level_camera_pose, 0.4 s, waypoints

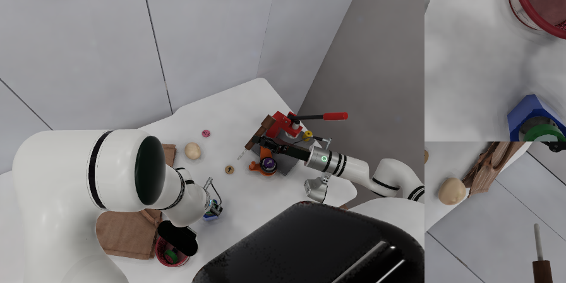R 122 558 337, -93 2 37, -27 -73 -63, 17. L -7 705 200, 15 96 22, -83 0 55, 41. Camera 776, 0 86 51, 100 0 0
R531640334407502537473427437017 L498676300515596522417500555041

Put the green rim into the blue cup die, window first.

R531640334407502537473427437001 L498677300515597521417500556034
